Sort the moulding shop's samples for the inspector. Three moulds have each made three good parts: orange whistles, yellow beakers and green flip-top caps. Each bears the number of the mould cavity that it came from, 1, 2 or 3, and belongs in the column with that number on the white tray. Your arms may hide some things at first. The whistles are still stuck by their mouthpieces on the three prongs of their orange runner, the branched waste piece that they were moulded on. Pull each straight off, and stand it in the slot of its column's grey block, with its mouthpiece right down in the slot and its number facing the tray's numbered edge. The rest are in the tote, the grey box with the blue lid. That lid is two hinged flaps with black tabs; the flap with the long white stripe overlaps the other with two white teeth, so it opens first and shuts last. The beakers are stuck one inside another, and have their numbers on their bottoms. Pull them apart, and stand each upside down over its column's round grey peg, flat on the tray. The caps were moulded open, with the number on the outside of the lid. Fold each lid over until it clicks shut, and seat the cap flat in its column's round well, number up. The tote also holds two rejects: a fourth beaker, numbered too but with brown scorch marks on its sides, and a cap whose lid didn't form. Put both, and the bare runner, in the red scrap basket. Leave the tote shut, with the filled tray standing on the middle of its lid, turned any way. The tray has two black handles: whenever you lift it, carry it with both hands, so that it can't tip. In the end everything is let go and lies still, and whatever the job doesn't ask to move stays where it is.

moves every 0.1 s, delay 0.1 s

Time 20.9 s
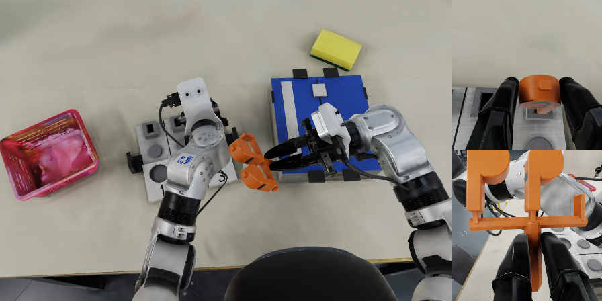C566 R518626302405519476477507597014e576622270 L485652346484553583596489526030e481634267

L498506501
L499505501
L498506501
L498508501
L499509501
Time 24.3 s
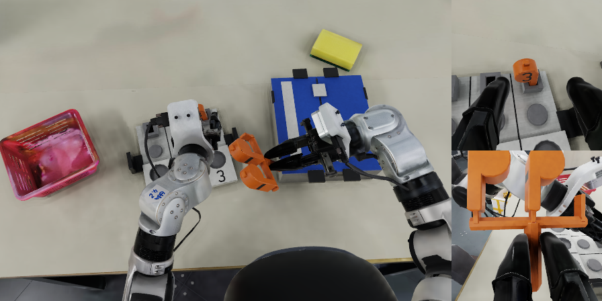C566 R518626302405519476477507597014e576622270 L487645334505544590598482503046e472641257

L507479477511521493494
L507478477511521493495
L506477478511520493500
L505477478511520493500
L503477478511519493500
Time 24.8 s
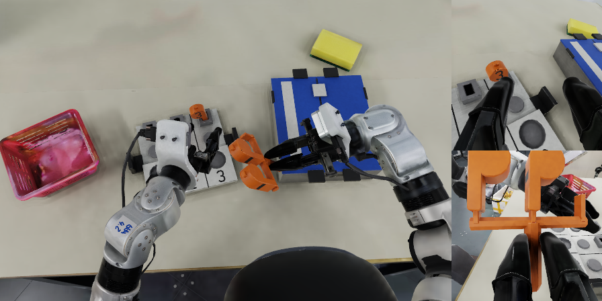C566 R518626302405519476477507597014e576622270 L491637324540527588591477466039e459641247

L502477478511519493500
L501477478511519493500
L500477478512519493500
L500477478512519493500
L498478479512518494500
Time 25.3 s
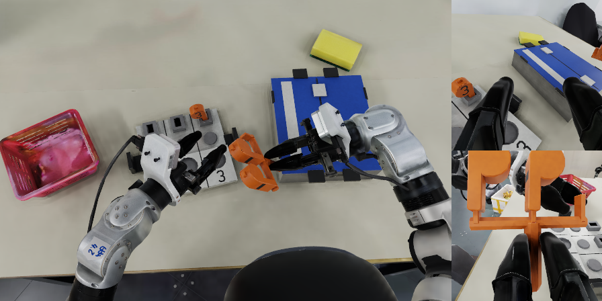C566 R518626302405519476477507597014e576622270 L494629316565510575575477438039e453639240

L497479480511518495500
L496480479511517495500
L496481479511517495500
L497482480510517495500
L498482481510517495500
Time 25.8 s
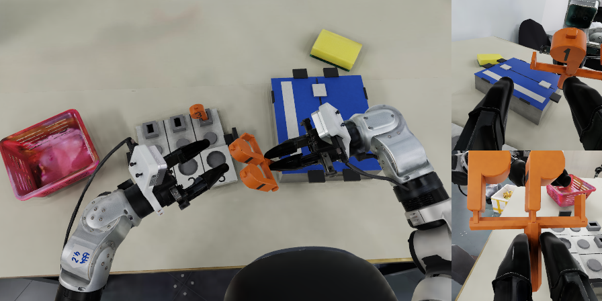C566 R518626302405519476477507597014e576622270 L497620306585494552550484415039e450637238

L501486489507511496500
L502491496504505497500
L504495500
L504497502500501499500
L504497502501501499500
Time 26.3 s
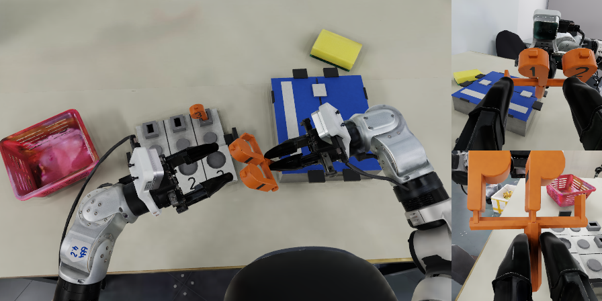C566 R518626302405519476477507597014e576622270 L501615303592486537536491407039e450637240

L504497502
L502499503
L499499502
L498500501
L497500501
